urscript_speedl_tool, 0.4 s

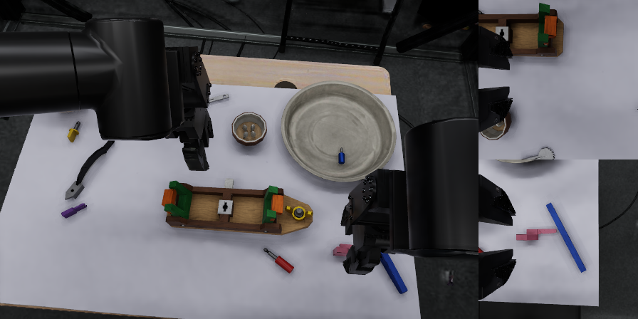R 187 653 137, 0 100 -1, -7 -1 -100, 34. L -64 632 301, 14 99 -1, 9 0 100, 25. Camera 759, 0 91 41, 100 0 0

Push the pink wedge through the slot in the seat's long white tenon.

speedl(in_tool([0.002, 0.001, 0.016, 0.00, 0.00, 0.00]), a=5) # right
rq_move(149) # right
speedl(in_tool([0.000, 0.000, 0.000, 0.00, 0.00, 0.00]), a=5) # left
rq_move(177) # left
